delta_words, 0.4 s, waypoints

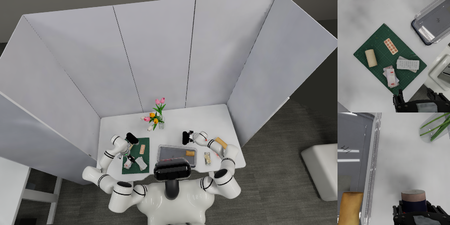R 142 1391 579, -14 90 41, 3 -41 91, 55. L -305 1252 355, 0 100 -1, 76 0 -65, 61. Camera 1469, -2 86 50, 100 2 0

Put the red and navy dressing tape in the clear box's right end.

R left 3 up 29 near 40 cw 21 tipright 1 close 11 L right 0
